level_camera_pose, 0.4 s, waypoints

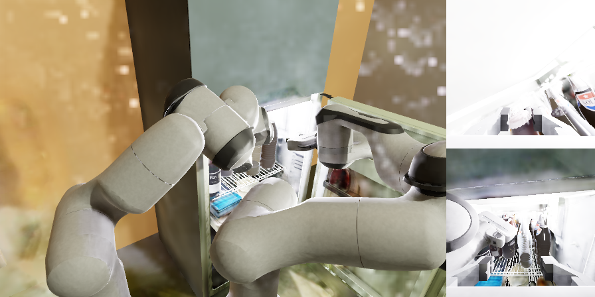R 265 468 949, -61 28 74, 79 8 61, 59. L 30 467 1129, -12 -25 96, 85 47 23, 27. Camera 745, 0 47 88, 100 0 0
R566617487439528574579508561059 L507617532488475596585547523027

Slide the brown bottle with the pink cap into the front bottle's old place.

L521614499499474597587547513000
